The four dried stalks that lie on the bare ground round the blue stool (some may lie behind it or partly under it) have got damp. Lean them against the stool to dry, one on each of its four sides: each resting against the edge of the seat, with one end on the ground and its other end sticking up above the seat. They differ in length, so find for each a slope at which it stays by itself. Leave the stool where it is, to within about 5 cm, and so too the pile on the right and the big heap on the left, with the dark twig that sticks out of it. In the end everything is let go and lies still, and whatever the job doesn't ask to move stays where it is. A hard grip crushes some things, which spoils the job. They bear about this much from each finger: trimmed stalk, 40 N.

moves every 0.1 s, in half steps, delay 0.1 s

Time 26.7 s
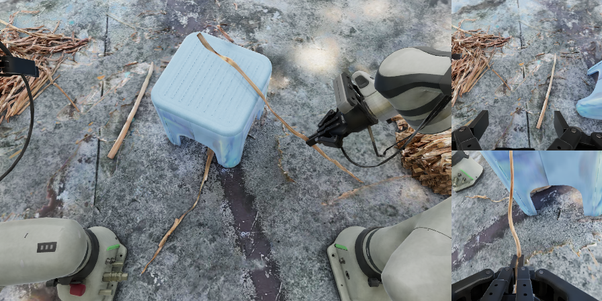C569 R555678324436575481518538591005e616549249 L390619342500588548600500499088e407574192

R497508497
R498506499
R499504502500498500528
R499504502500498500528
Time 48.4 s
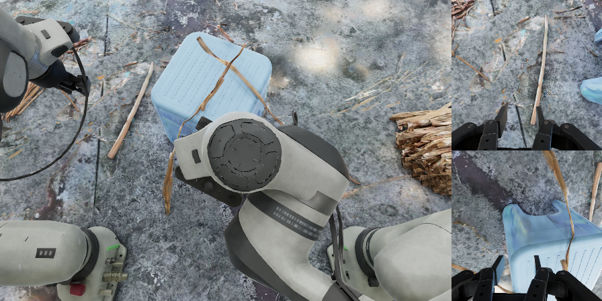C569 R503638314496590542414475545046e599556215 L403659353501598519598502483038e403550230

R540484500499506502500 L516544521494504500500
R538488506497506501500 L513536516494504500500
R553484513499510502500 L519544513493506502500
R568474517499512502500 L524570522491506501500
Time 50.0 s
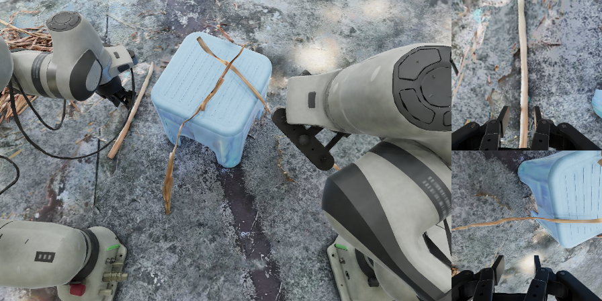C569 R546624325500589545433467567046e613572196 L416697364501600501595499470038e405551280

R541490509 L506518507
R540492508499506502500 L502506505
R555490514500510504500
R572486518500512506500
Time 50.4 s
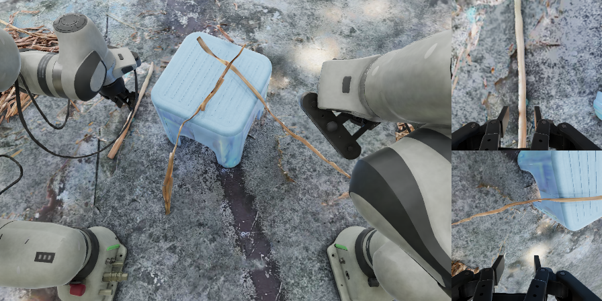C569 R559621328501589546440464571046e613576193 L417699365501600500595500470038e406552283

R542494507500506504500
R540494508500506504500
R555494514500510504500
R573490521500510506500
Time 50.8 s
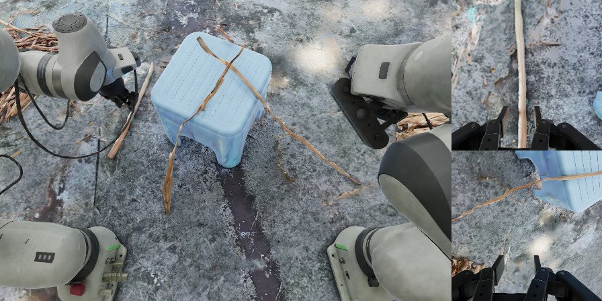C569 R568619331500589546446461574046e612579190 L417699365501600500595500470038e406552282

R541496511500506504500
R540496508500506504500
R555496512502510505500
R574494519502512507500
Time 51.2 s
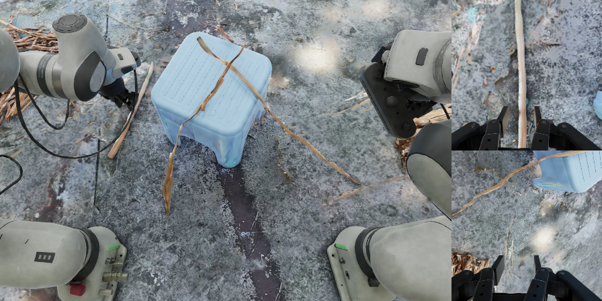C569 R579618333500588547453459578046e610580189 L417699365500600500595500470038e406552282

R543496511500504504500
R539498510500504504500e504498501
R553498513502510507500
R570498517501512509500
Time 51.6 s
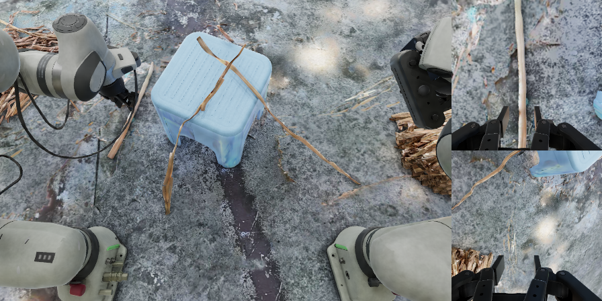C569 R590617336499588548460456580046e609581188 L417699365500600500595500470038e406552282

R543500510500506504500
R535500509500506504500
R536500511500506504500
R545500512500506504500
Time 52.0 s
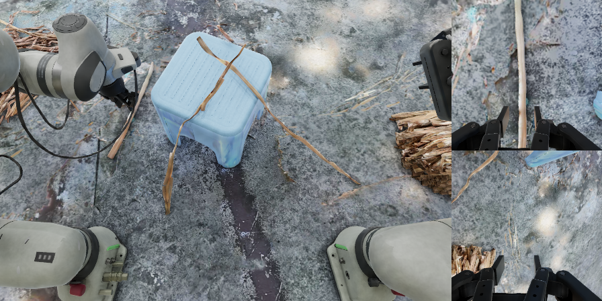C569 R600617338499587549466453582046e607580188 L417699365500600500595500470038e406552282

R531500509499504504500
R523500506499504504500
R519502505
R516502504499502502500e508498503
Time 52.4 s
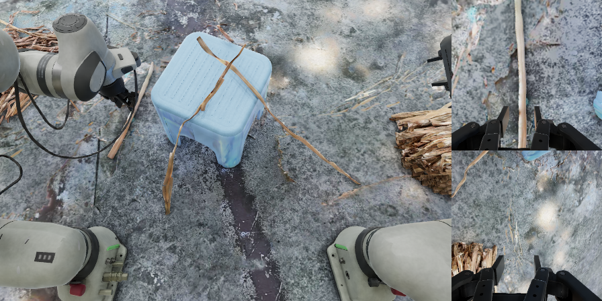C569 R605617340498587549470453583046e606579189 L417699365500600500595500470038e406552282

R514500503e508500501
R514500503501502503500
R513500505
R513502505499502502500
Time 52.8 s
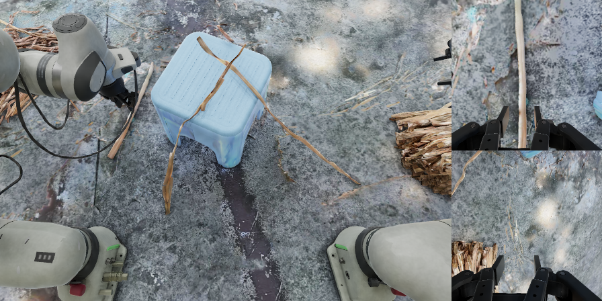C569 R608617340498587550473452583046e607579189 L417699365500600500595500470038e406552282

R509502503
R506500502
hold
hold
